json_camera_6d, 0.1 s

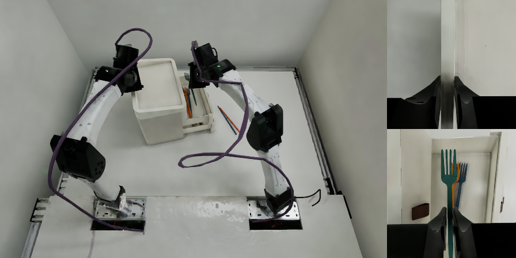R -7 -190 973, -39 -13 91, 92 -11 38, 6. L -240 -170 890, -18 -25 95, 97 -21 13, 15. Camera 950, 0 -50 -87
{"right": {"position": [-0.007, -0.190, 0.973], "rotation": [-0.052, -0.986, -0.160, 0.919, -0.110, 0.378], "gripper": 0.006}, "left": {"position": [-0.240, -0.170, 0.890], "rotation": [-0.172, -0.944, -0.280, 0.968, -0.214, 0.128], "gripper": 0.015}}

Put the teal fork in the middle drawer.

{"right": {"position": [-0.016, -0.168, 1.023], "rotation": [-0.024, -0.989, -0.145, 0.938, -0.072, 0.340], "gripper": 0.000}, "left": {"position": [-0.240, -0.168, 0.896], "rotation": [-0.174, -0.951, -0.257, 0.968, -0.213, 0.131], "gripper": 0.000}}
